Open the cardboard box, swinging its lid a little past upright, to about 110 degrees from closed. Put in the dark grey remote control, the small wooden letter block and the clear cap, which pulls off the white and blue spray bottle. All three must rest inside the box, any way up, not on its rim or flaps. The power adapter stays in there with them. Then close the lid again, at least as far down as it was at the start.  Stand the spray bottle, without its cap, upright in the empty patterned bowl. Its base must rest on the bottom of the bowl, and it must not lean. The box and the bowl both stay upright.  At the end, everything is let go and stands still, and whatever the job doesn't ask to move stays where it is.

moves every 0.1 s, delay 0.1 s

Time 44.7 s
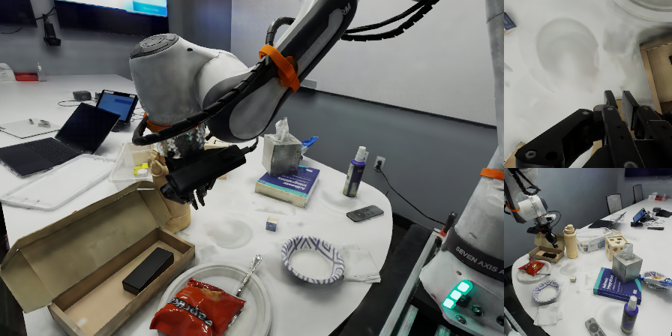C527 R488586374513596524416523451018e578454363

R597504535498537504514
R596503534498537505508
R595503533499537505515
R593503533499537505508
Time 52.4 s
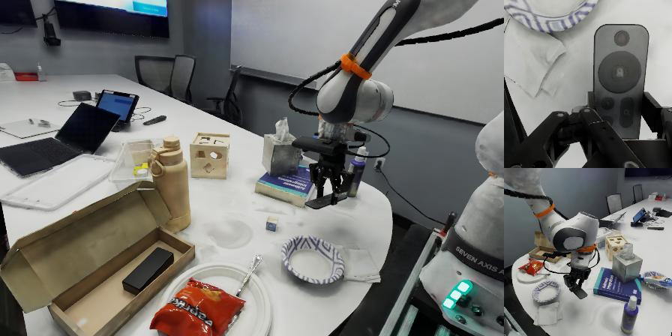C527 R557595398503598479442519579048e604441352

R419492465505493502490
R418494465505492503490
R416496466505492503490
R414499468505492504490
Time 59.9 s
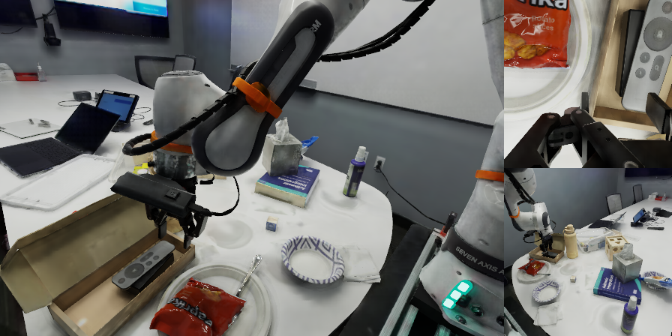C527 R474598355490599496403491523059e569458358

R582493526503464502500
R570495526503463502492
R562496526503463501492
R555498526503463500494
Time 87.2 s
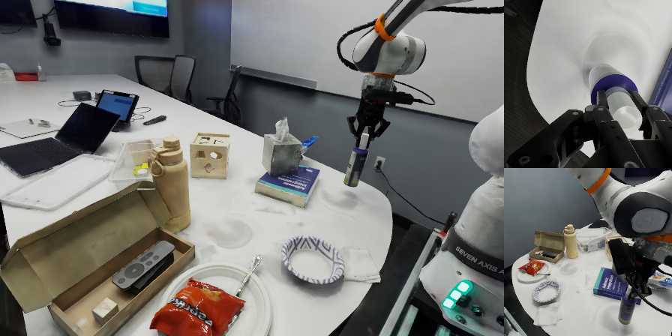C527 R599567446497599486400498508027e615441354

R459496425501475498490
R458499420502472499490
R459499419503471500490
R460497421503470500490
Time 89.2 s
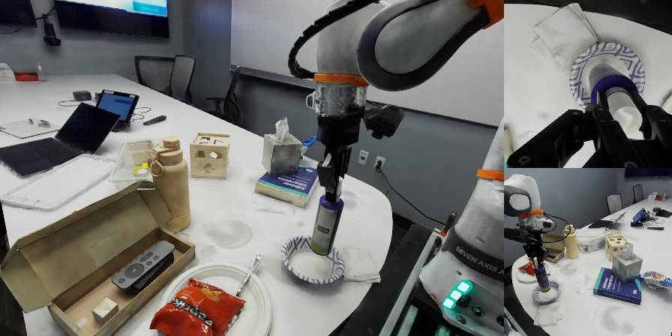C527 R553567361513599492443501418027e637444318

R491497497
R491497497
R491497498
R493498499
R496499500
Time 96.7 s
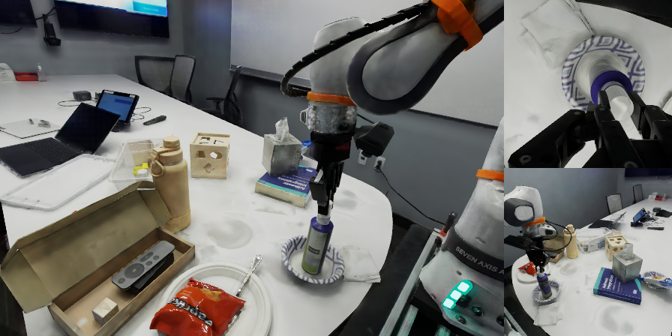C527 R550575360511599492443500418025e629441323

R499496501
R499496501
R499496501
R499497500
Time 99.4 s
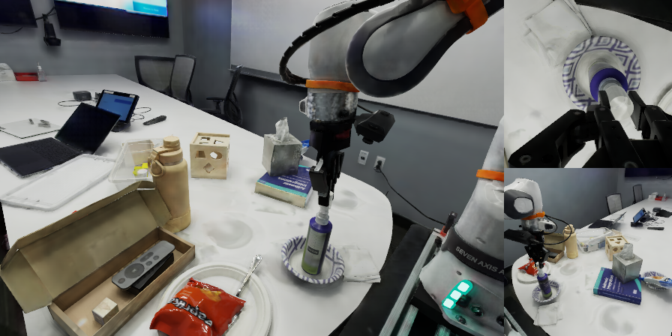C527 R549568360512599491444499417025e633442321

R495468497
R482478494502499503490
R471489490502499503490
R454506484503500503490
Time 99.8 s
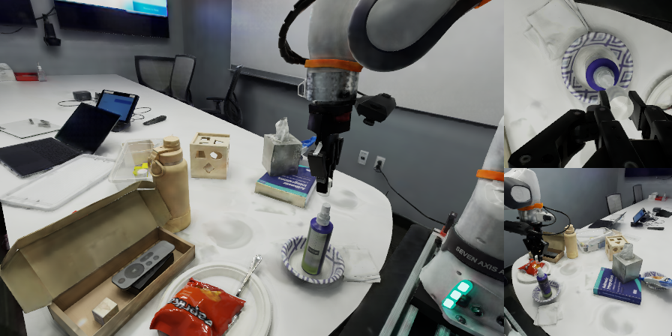C527 R545560360510599492445499416025e634442320

R438518479503500503490
R422529475502500504490
R413535473501499504490
R409538473501499503490
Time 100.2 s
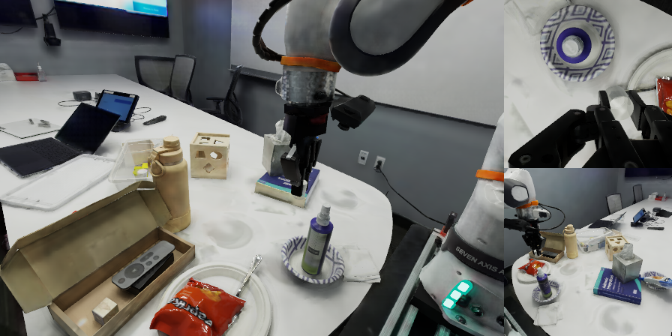C527 R527564354506600497447501416025e622441326

R407539474500499503490
R406539473500500504490
R405538473499500505490
R405538472499500505490
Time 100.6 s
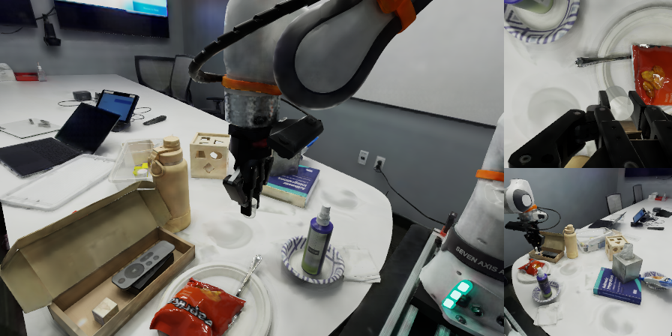C527 R499574348503600501449502414025e596443340

R405537469499500505490
R405537467499500505490
R405536466499500506490
R405536468499500506490
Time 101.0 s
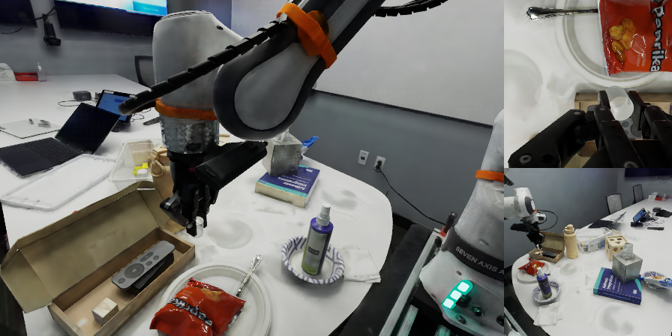C527 R477581341499600503450502413025e577452348

R406536469500500506490
R407535470500500505490
R409534470500500504490
R421536473500500503490
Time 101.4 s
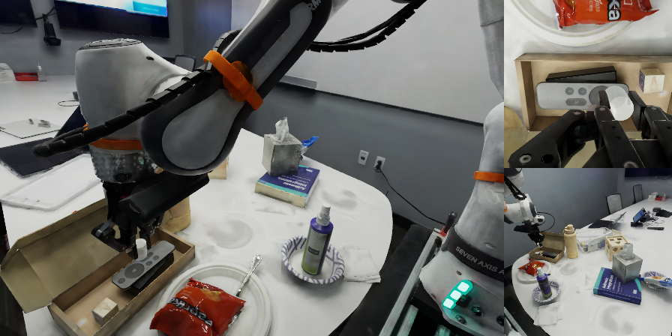C527 R452591334493600504452501412025e558466349

R430539476500501503490
R450542481
R465543485
R479538489
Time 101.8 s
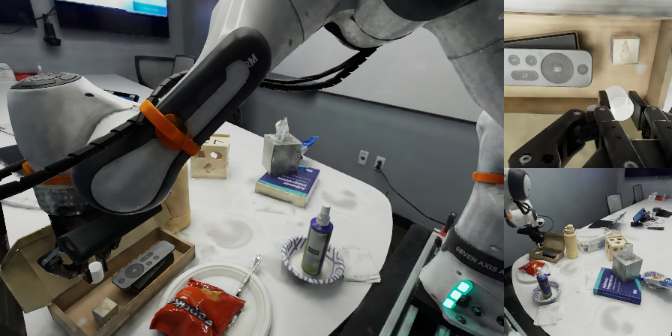C527 R436602330491599505452500412025e546482346

R487531491
R491524492
R493519491
R494516490
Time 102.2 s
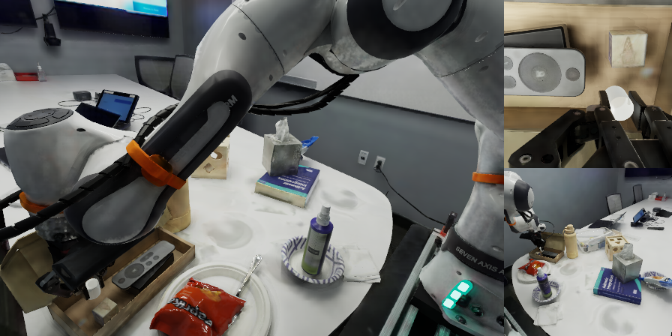C527 R435612330493600506452502412025e542490345

R495515490
R494510489499501503490
R494506489499501503490
R494502489498501503490
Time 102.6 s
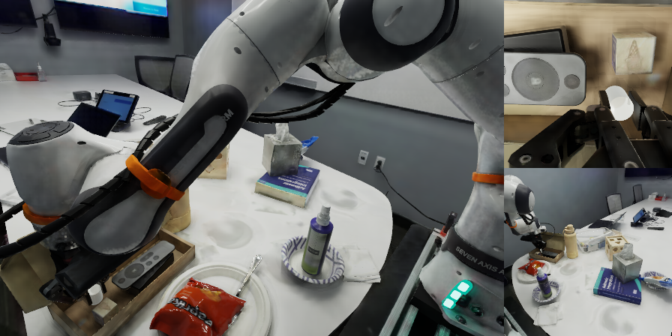C527 R435615330493600507452503412025e541492345

R494500489498501503490
R495500490498501503490
R496501490498501503490
R497501491498501502490
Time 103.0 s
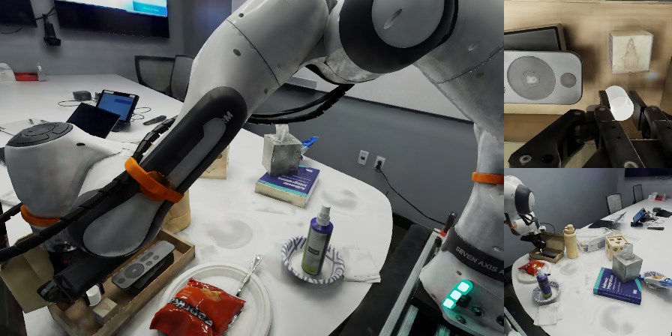C527 R433615329491599506452501412025e541493345

R499502493
R500501496
hold
hold
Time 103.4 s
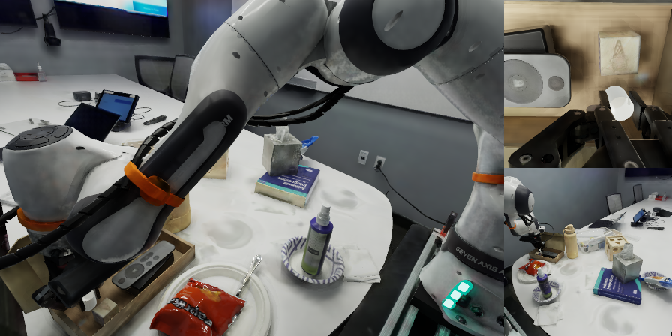C527 R433615328490599506452500412025e541493344

hold
hold
hold
hold
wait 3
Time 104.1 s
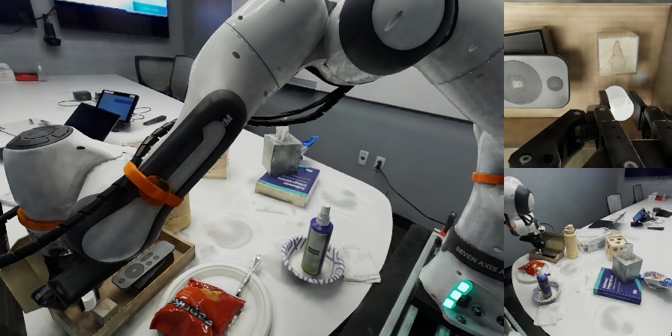C527 R433615327490599505451500413025e541493344

hold
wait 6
R501500501500499500514
R501500501500499500512
R501500501500499500512
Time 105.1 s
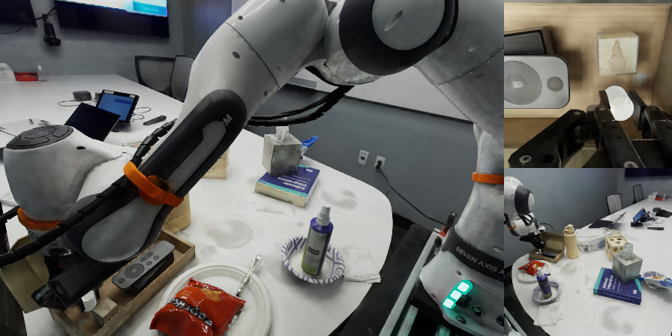C527 R433615327491599505451500413031e541493344

R501499500500500500505
hold
hold
hold
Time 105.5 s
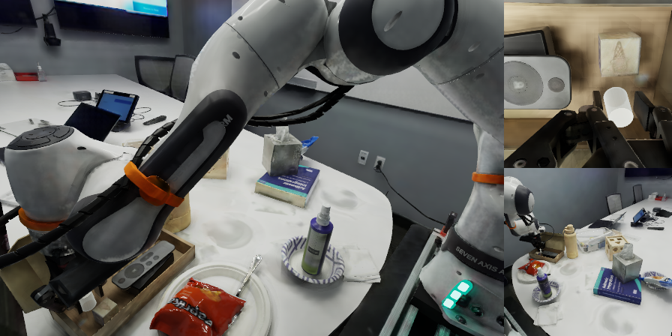C527 R433615328491599505451500413037e541493344

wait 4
R501490500
R501481500
R501466500
R503454501
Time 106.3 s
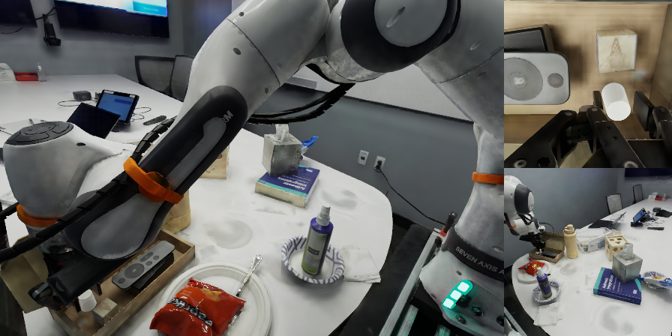C527 R432612327489599505451499413037e542490344

R508441505501499499492
R514432508501499498492
R522424515501499498478
R527419521501499498484
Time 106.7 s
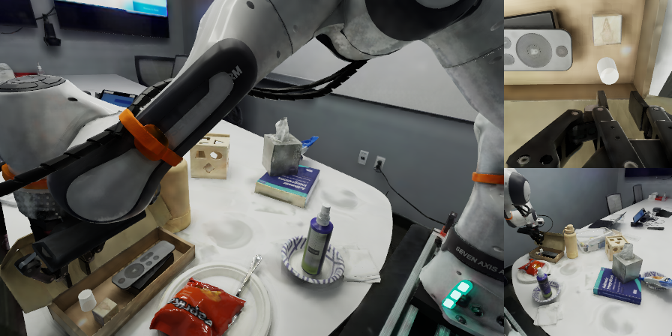C527 R431593329487599505451498413026e547480345

R523424531502499498474
R517431538502499498484
R500450548501499498488
R484466555500499498495
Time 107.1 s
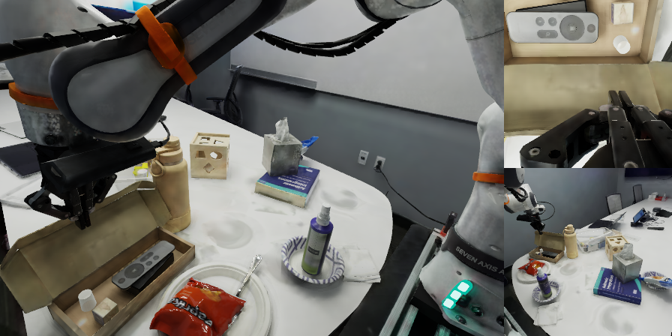C527 R434571341485599507451499413000e555470348

R470490555
R459507553
R456531540
R457550529
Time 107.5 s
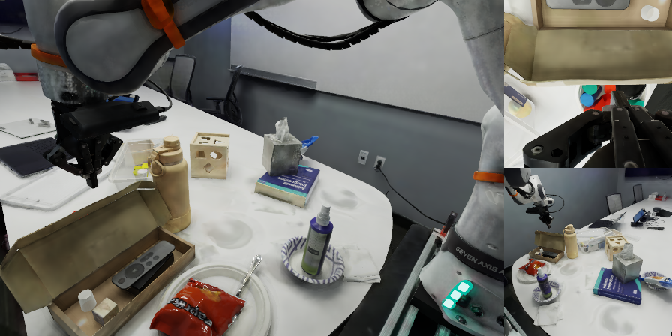C527 R428566357485599507451499413000e553473352

R464557517
R471555511
R484540502
R496525496
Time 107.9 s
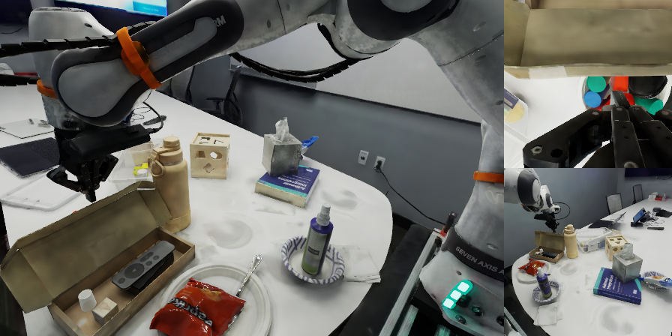C527 R422582361487599505451498413000e546484354

R511507488
R524494484
R538490479
R549488477
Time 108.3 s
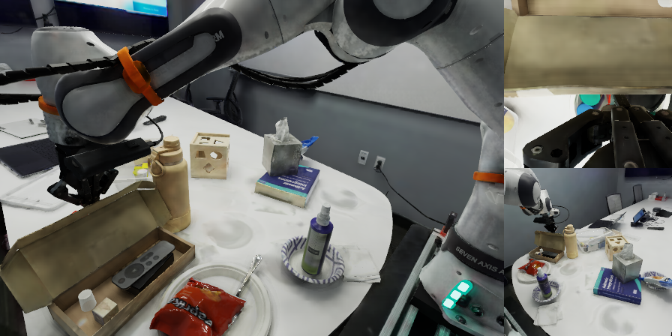C527 R424584357486599504453497412000e547482353

R556495475502502499500
R559503475502502499500
R557513477
R554520478
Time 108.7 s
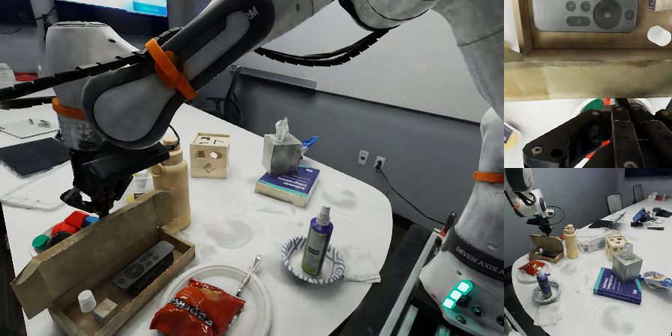C527 R438584349487599505453498412000e554471351

R546526481
R539529484
R529528489503501500500
R521526491503500500500
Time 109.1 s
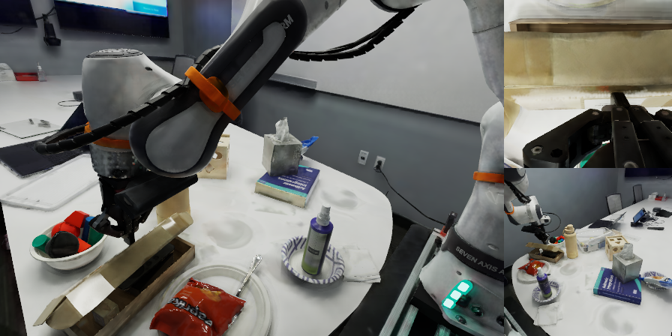C527 R452594343488599504452498412000e558466350

R512523494503500501500
R506520496503500501500
R501518497503500502500
R498517496503500502500
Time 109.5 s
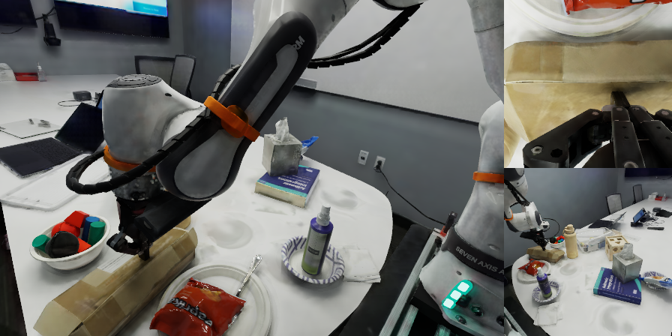C527 R457600342489599505452498413000e558466349

R495513497
R493509497
R491506497
R490505498
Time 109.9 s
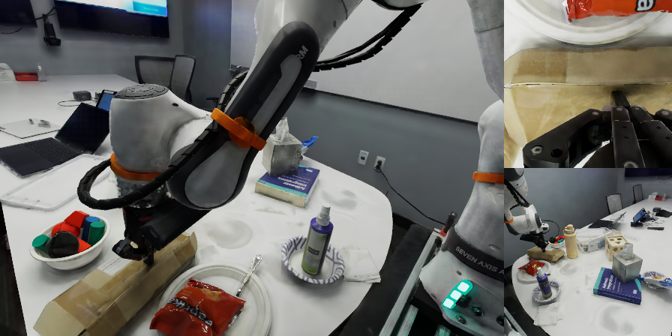C527 R458602342488599505451499413000e558466348

R490505498
R490505498
R491505497
R491504498
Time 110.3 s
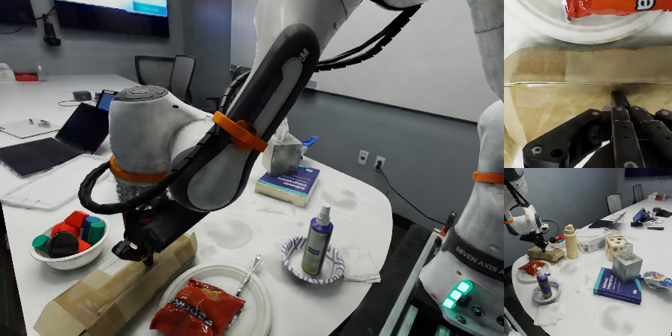C527 R458603341487599506452499412000e557467348

R493502500
R495501501
R498500502
hold
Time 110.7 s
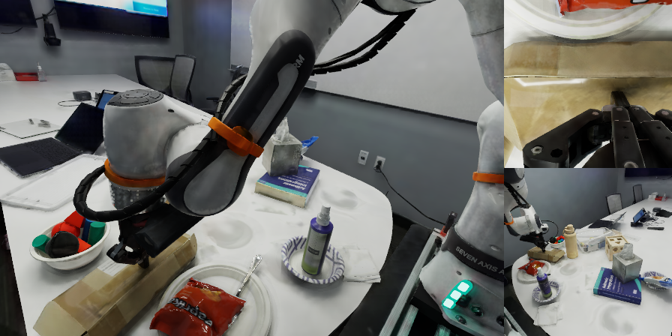C527 R455603341487599507452499412000e556468348

hold
R502499500
R502499500
R502499500
R502499500
R502499500
R502499500
R502499500
R502499500
R502499500
R502499500
R502499500
R502499500
R502492500500500499514
R502484500
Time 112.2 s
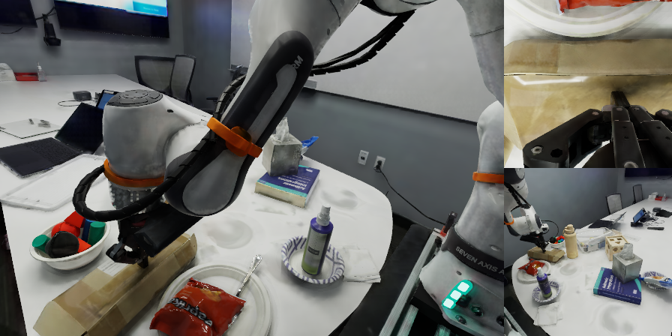C527 R455603341487599507452500412002e556468348

R506468499500500499514
R510453498
R524442495499500499527
R538436494498500499525
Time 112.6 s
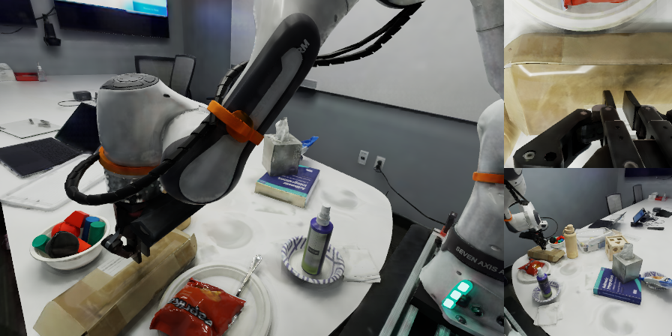C527 R456592341487599508451501413024e563461347

R547441494498499499540
R551446494498499499533
R548457495498499499540
R542465495498499499532
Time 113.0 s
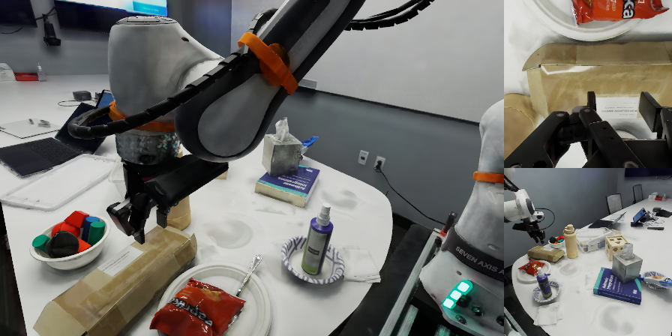C527 R467576340487599508451501413061e574452344

R533475496498499500523
R525482497498499500513
R517489498
R511494498
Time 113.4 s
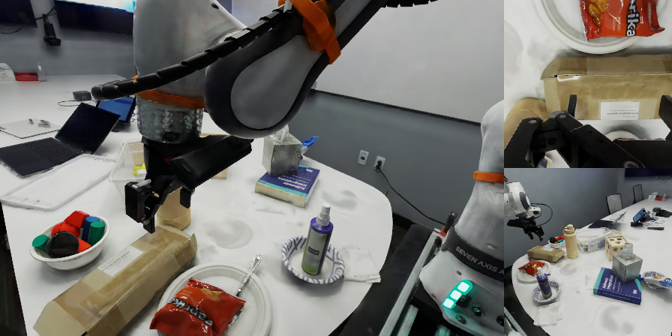C527 R473571340487599508451501413079e582447343

R507496498
R505497497
R503497498
R502497498
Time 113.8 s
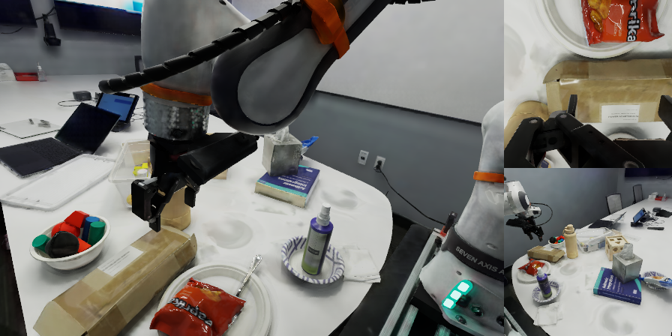C527 R474571339487599507451500413079e584446342

R501498499
hold
hold
hold
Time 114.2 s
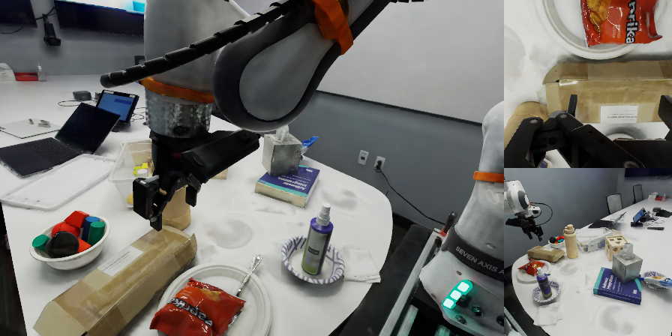C527 R475570339487599506452499412079e584446342

hold
hold
hold
hold
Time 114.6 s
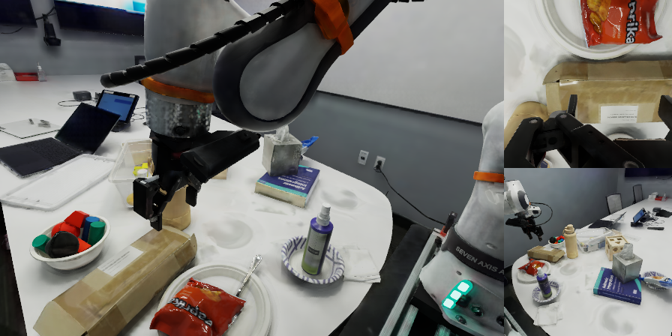C527 R475570339487599506452499412079e584446342

hold
hold
hold
hold
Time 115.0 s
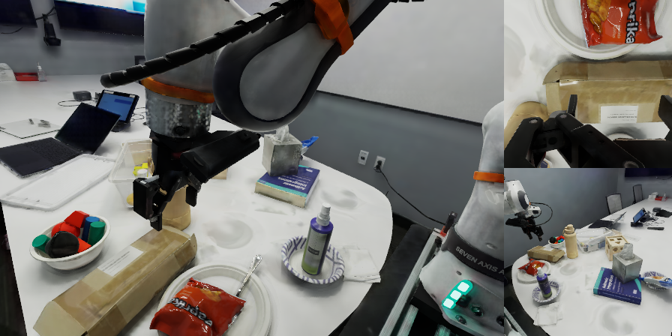C527 R475570339487599506452499412079e584446342

hold
hold
hold
hold
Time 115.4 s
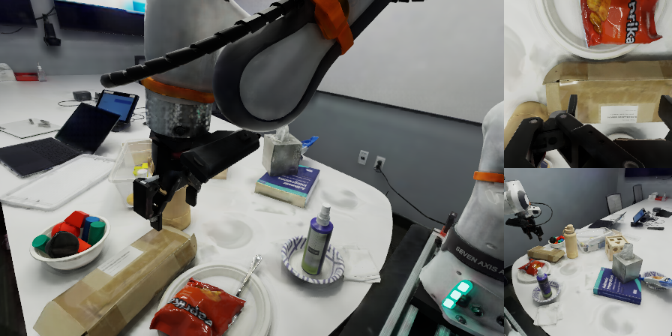C527 R475570339487599506452499412079e584446342

hold
hold
hold
hold
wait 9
done
